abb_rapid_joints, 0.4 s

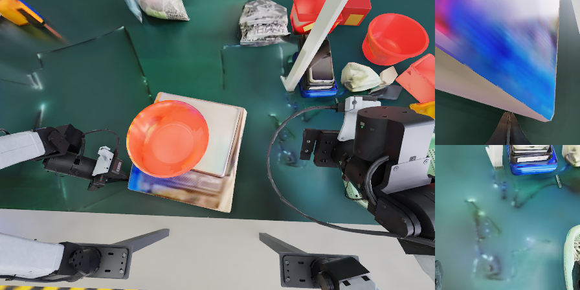R joints 15 64 55 -40 15 10, 310 -275 206, 68 -9 -73, -5 -100 8, 98. L joints 14 107 50 -57 43 105, 225 246 25, -12 -74 -66, -97 -4 22, 0. Camera 141 -40 617, 32 3 -95, 4 -100 -2
T_ROB_R: MoveAbsJ [14.6,63.5,54.6,-39.9,15.1,9.8], vmax, fine, tool0;
T_ROB_R: g_MoveTo 97.7;
T_ROB_L: MoveAbsJ [13.7,107.5,50.4,-56.6,43.3,105.5], vmax, fine, tool0;
T_ROB_L: g_MoveTo 0.0;

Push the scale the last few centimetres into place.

T_ROB_R: g_MoveTo 98.0;
T_ROB_L: MoveAbsJ [11.0,106.9,48.2,-57.1,53.4,104.8], vmax, fine, tool0;
